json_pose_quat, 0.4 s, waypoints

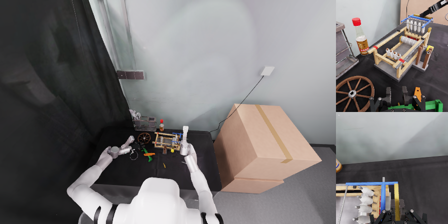R 628 -153 152, 77 -5 -64, -6 -100 0, 8. L 537 215 127, 54 -75 -38, -81 -59 0, 22. Camera -54 -29 1213, 69 3 -73, 7 -100 3
{"right": {"position": [0.628, -0.153, 0.152], "rotation": [0.013, 0.905, -0.029, 0.425], "gripper": 0.008}, "left": {"position": [0.537, 0.215, 0.127], "rotation": [0.254, 0.740, -0.375, 0.497], "gripper": 0.022}}

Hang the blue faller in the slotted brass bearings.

{"right": {"position": [0.627, -0.152, 0.128], "rotation": [0.015, 0.906, -0.028, 0.421], "gripper": 0.000}, "left": {"rotation": [0.254, 0.740, -0.376, 0.496]}}
